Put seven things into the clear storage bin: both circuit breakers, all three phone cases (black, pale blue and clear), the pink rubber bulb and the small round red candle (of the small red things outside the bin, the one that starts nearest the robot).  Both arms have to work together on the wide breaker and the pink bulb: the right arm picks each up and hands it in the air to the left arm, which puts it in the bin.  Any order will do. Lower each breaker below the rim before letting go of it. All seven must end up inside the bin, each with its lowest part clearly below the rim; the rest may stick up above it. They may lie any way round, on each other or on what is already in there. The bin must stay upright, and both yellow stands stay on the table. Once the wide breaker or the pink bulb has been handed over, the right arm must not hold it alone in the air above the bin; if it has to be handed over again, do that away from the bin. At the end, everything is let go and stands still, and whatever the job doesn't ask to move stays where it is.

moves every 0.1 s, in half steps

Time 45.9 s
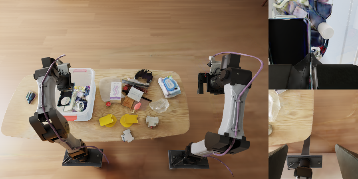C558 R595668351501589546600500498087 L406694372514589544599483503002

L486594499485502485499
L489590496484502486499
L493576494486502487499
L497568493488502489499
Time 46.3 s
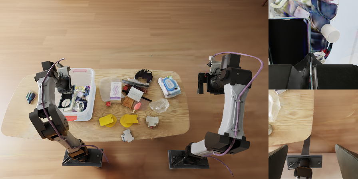C558 R595668351501589546600500498087 L404702372517589542598480503002

L500564492488500489499
L500564490486500489499
L500562490486500491499
L500562492488500491499
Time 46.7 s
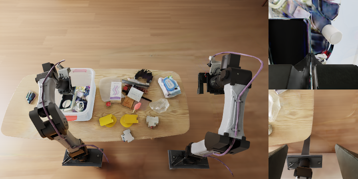C558 R595668351501589546600500498087 L404705373519589541597478503002

L500562490488500491499
L501562488488500491499
L501556488488498491499
L501550488488498491499
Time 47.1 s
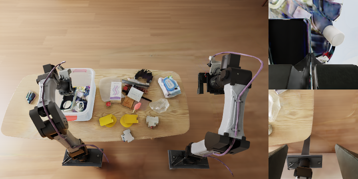C558 R595668351501589546600500498087 L403708373520589541597477503002

L501544488488498491499
L500544490489500494519
L500544490489500494519
L502542490489500494514
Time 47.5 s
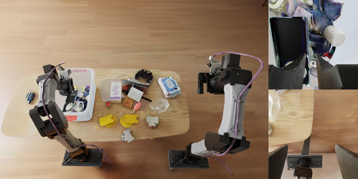C558 R595668351501589546600500498087 L403710372521589540597476503020

L503536488489500494500
L501522494495500497500
L500508498
hold
